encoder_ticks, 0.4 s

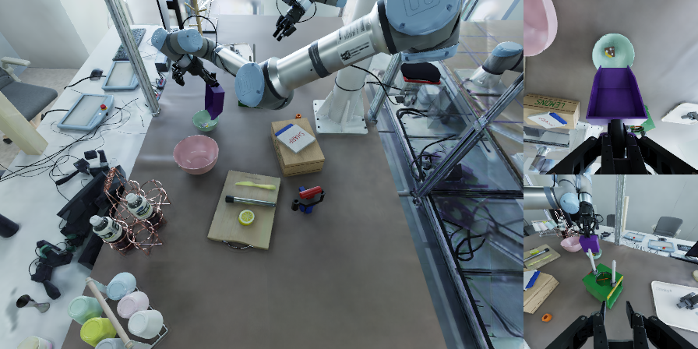R joints 12 -110 143 -52 62 49, 340 -287 291, 63 33 -71, 46 -89 -1, 42. L joints -56 -165 -45 -63 -159 -48, 628 44 241, -53 -27 -80, 46 -89 0, 23. Camera 397 1114 1000, 1 -59 -81, -100 -2 1
2184,795,3678,1462,2748,2605,42,1412,174,1541,1328,241,1497,23

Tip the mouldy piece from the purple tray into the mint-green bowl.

2184,795,3678,1462,2748,2605,42,1539,305,1177,1171,584,1125,0
